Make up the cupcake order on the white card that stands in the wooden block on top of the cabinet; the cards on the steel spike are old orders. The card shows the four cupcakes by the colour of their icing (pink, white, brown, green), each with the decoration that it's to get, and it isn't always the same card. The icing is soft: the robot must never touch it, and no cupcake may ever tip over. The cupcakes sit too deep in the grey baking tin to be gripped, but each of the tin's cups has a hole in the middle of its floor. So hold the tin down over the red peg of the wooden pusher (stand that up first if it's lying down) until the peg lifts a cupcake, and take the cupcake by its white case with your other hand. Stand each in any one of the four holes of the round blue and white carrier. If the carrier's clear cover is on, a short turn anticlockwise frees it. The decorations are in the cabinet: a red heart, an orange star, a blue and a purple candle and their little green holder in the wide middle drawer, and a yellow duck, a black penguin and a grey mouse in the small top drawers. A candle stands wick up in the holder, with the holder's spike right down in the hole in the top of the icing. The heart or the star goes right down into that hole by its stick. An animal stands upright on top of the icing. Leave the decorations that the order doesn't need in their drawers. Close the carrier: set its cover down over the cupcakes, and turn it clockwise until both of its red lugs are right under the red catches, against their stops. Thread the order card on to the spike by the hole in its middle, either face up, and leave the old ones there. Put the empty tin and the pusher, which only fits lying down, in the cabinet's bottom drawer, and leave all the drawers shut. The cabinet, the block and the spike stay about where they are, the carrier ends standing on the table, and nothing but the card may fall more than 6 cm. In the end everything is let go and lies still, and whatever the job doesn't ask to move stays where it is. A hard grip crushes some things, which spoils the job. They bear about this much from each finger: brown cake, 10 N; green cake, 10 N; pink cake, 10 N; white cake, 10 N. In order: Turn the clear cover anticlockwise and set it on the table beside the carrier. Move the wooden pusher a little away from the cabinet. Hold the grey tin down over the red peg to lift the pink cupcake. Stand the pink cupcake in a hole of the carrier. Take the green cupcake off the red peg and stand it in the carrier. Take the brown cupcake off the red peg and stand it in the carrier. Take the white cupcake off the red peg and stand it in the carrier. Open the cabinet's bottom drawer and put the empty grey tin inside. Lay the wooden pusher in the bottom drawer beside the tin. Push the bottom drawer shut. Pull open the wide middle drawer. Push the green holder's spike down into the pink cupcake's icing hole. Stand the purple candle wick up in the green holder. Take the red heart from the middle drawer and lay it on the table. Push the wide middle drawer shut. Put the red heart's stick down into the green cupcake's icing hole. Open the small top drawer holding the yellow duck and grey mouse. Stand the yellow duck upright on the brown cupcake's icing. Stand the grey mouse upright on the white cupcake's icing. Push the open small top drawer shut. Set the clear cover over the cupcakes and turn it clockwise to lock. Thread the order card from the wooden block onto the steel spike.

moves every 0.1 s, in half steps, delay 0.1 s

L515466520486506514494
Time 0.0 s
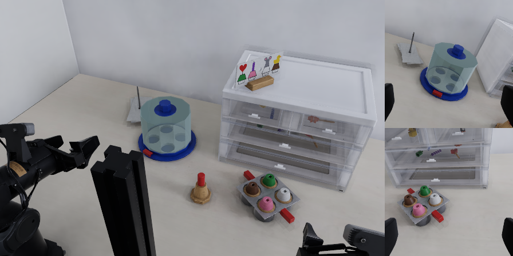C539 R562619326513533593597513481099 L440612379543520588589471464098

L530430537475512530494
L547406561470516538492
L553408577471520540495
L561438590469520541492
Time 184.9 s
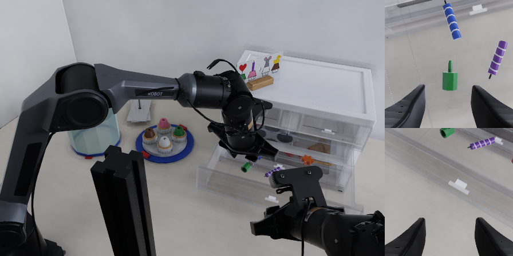C539 R543631345487572568598500519046 L531632385521594527580499440041

R499488503 L504492498
R499488503 L502492499
R496488502 L501494497
R496492502
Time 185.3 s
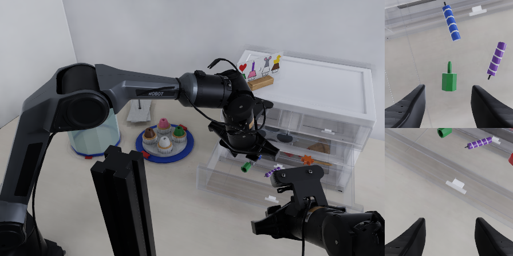C539 R544630345487572568598500518046 L531632385521594527580500440041

R498496501
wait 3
L501506502
L503512501
L503516501
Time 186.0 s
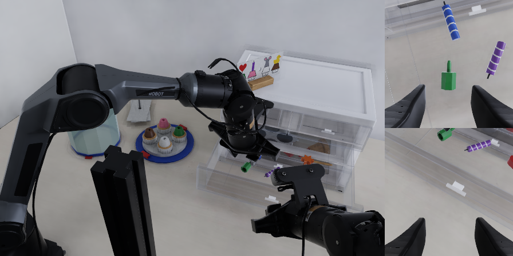C539 R544629346487571569598500518046 L531632385521594527580500440041

L503520501
L504520500
L504522500
L503524501
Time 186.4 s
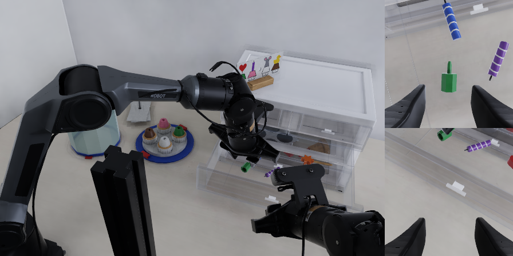C539 R544629346487571569598500518046 L532633385520594528580500440041

L503524501
L503524501
L503524501500502500500
L503524501
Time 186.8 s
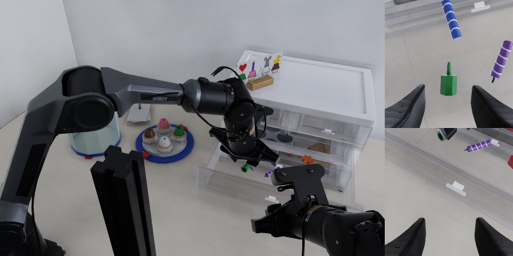C539 R544629346487571569598500518046 L532636385520594528580500440041

L503522501
L501522502
L501524502
L501522502
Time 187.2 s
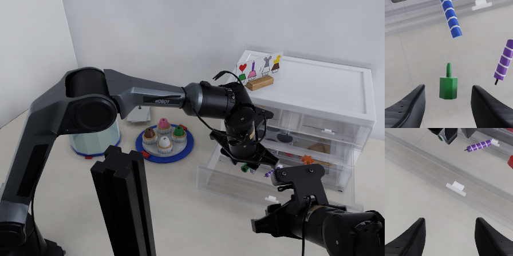C539 R544629346487571569598500518046 L532639385520594528580501440041

L501522502
L501522502
L501520502
L501518502
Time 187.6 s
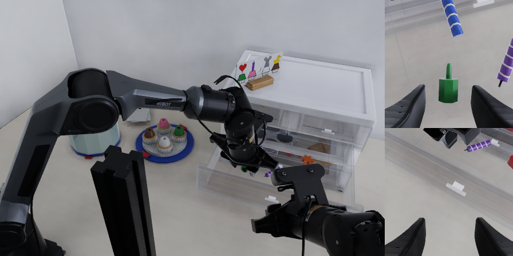C539 R544629346487571569598500518046 L532641386520594528580501440041

L501516502
L501514502
L501510502
L498510501
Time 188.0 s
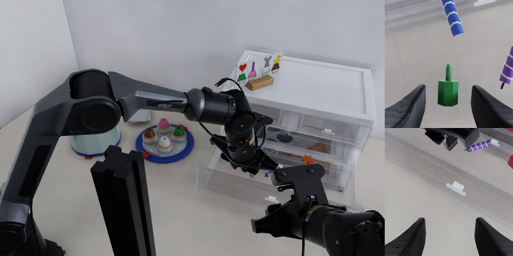C539 R544629346487571569598500518046 L533642386520594528580501440041

L498510501
L498510501
L500500500
hold
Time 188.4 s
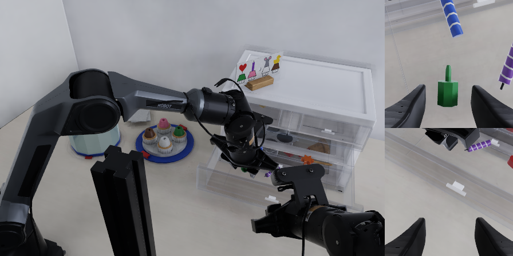C539 R544629346487571569598500518046 L533642386521594528580501440041

hold
hold
L500500500500500500470
L500500500500500500470
L500500500500500500484
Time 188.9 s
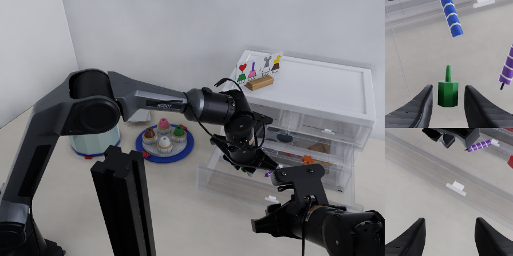C539 R544629346487571569598500518046 L533642386521594528580501440022

L500502500500500500495
L500502500500500500495
L500500500500500500495
L500500500500500500505
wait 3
L493472505
L487444512500502500500
L470418521500506500500
L457394533502510499500
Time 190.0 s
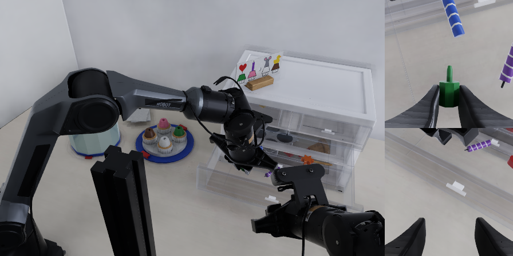C539 R544629346487571569598500518046 L531640386520594527579501439016

L431392537501512497500
L411398536502514499500
L391424525500514500500
L383446516499514503500
